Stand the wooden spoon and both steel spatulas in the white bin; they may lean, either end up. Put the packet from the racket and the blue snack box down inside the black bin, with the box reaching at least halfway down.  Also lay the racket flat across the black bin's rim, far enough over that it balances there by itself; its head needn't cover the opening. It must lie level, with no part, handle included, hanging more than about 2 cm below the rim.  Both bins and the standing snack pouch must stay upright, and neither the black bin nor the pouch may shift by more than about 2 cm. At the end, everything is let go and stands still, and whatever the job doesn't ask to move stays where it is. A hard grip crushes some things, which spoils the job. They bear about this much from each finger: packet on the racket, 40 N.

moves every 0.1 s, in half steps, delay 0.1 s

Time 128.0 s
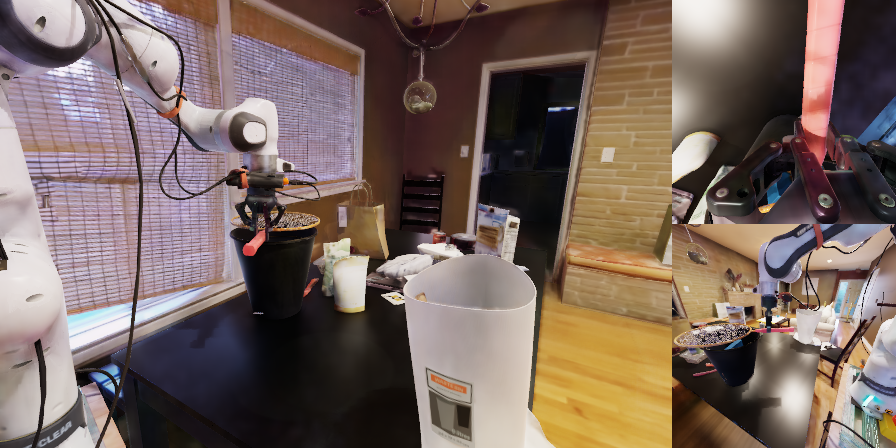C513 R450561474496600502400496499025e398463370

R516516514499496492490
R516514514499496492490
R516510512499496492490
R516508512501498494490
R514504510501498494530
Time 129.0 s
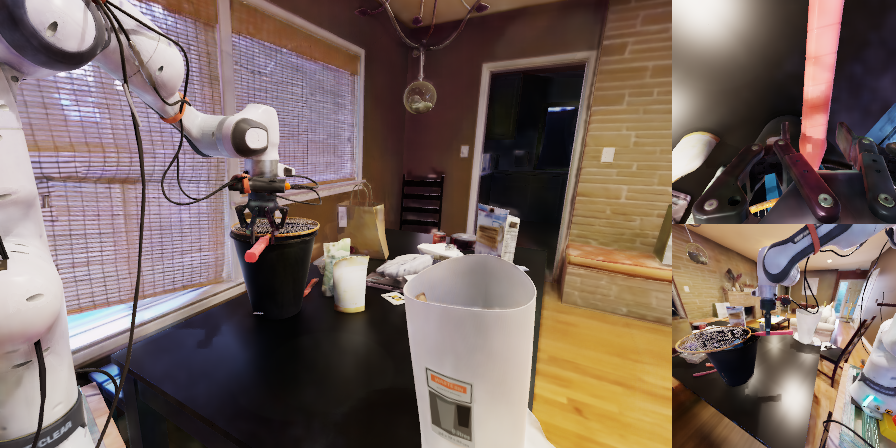C513 R451564475498600501400498497055e399463371

R509502507
R507502503
R504502501
hold
hold
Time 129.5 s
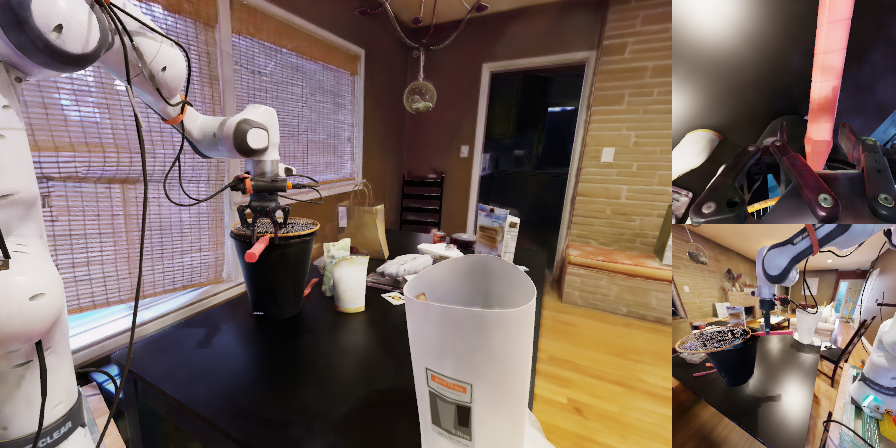C513 R452564476499600501400499496055e400463372

hold
hold
hold
hold
hold
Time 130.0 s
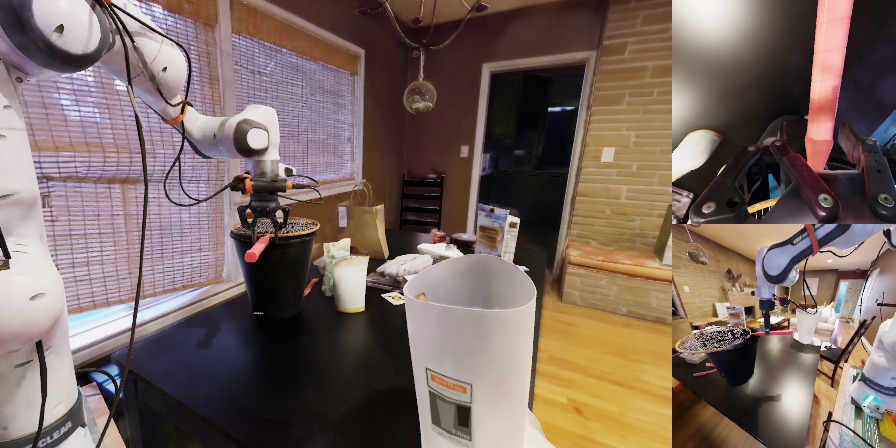C513 R452564476499600501400499497055e400463372

hold
R497482494
R494466489
R489440477502500500507
R480418462502500498507
R469402442508500497517
R457394427514498496513
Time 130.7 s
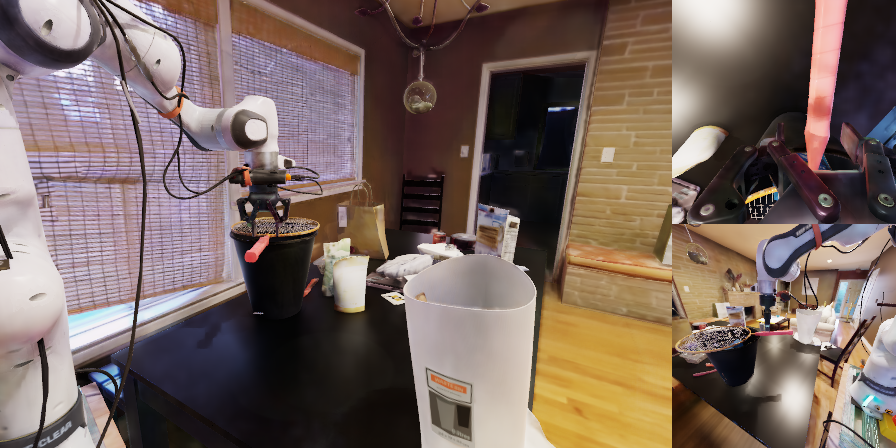C513 R452555474502600503400502498062e395463367

R447396413518498495527
R439404398521496493520
R447438415516496496517
R456472435510494499510
R468498458505494503500
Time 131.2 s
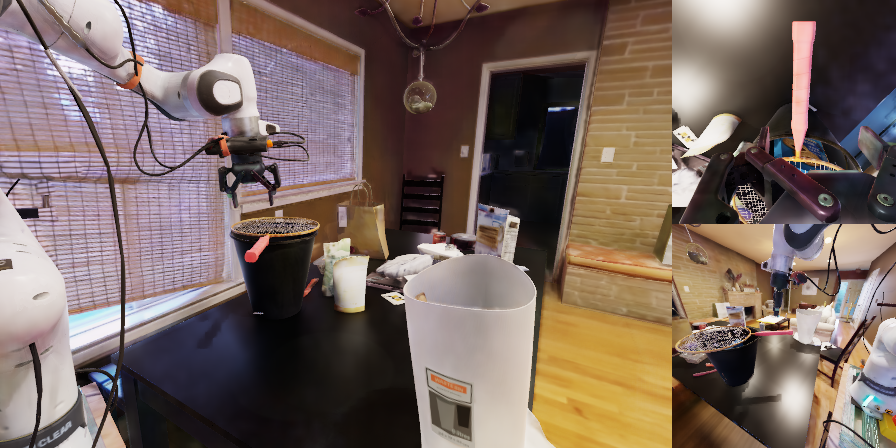C513 R447537464509599512400509500089e383462353

R478514475503494506500
R484516484503494508500
R486514490503494508500
R489506492503496504500
R493500495
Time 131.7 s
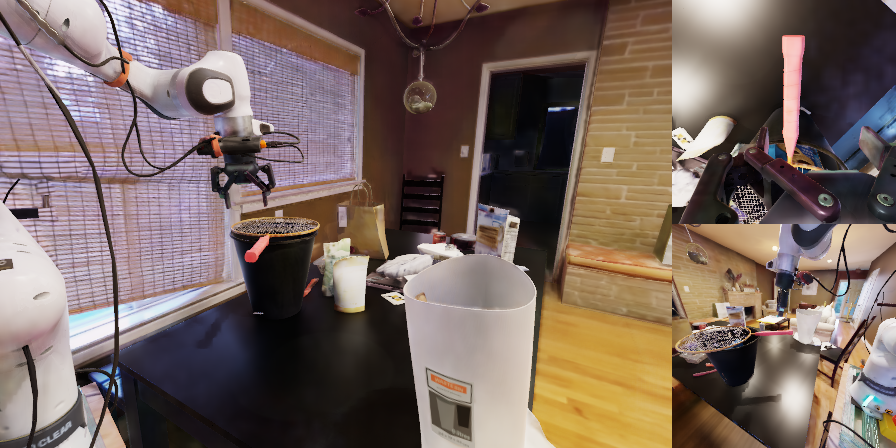C513 R445539461506599513400506498088e379463349

R495496497
R500496498
hold
hold
R503502504
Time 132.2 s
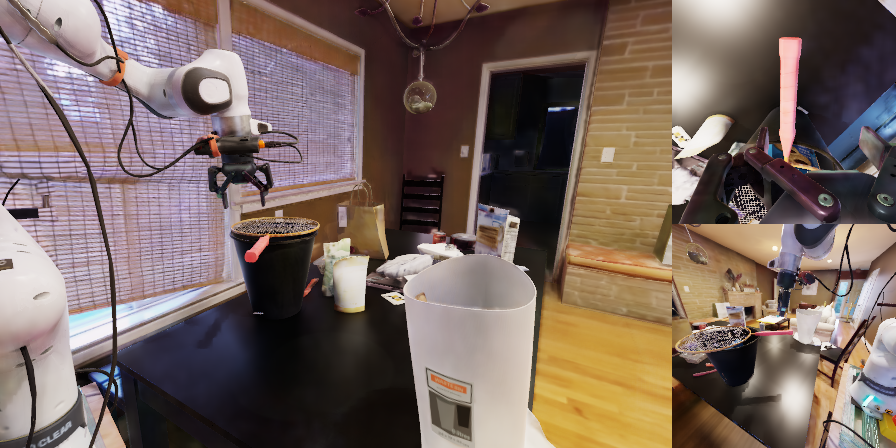C513 R444539460506599514400506498088e378463348

R503502504
hold
hold
hold
hold
hold
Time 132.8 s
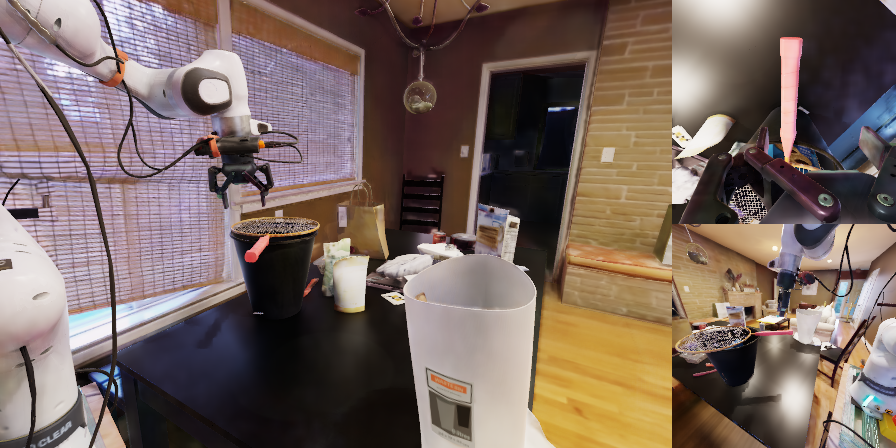C513 R444539460506599514400507498088e378463348

hold
hold
hold
hold
hold
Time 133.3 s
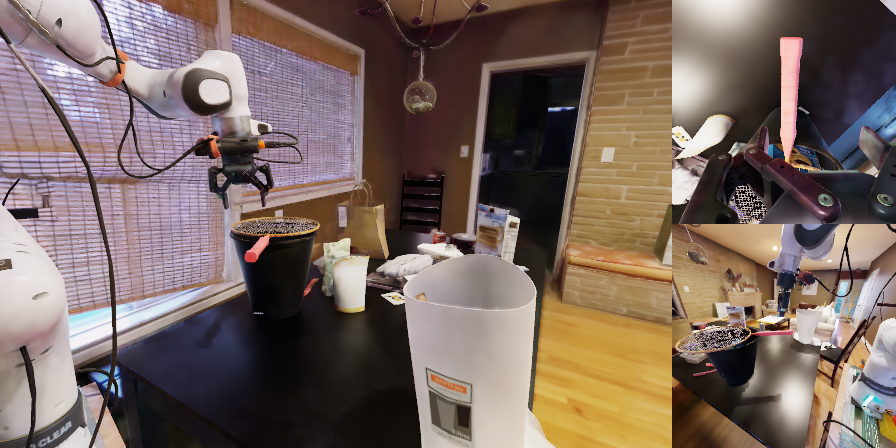C513 R444539460506599514400507498088e378463348

hold
hold
hold
hold
hold
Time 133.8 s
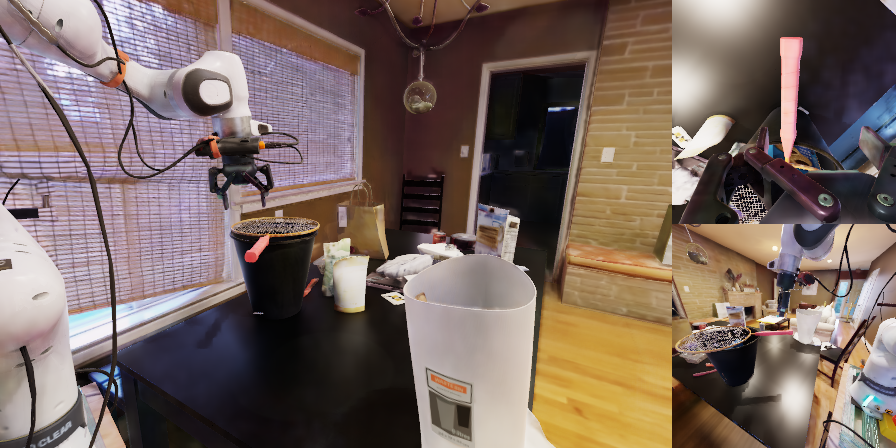C513 R444539460506599514400506498088e378463348

hold
hold
hold
hold
hold
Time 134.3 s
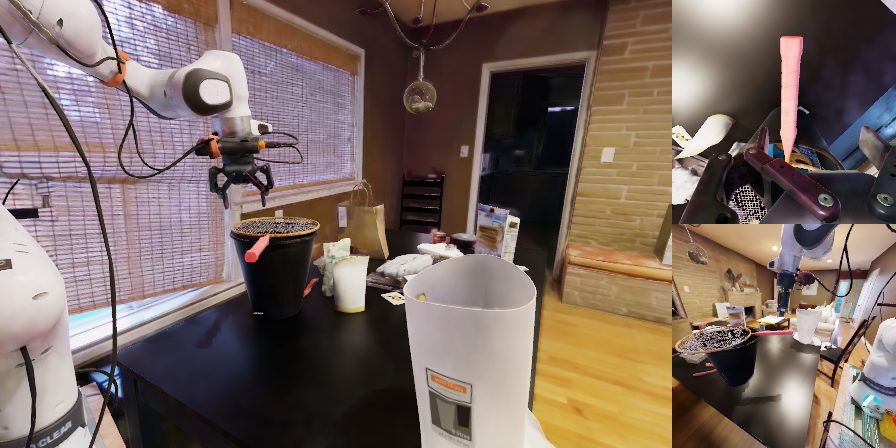C513 R444539460506599514400507498088e378463348

done
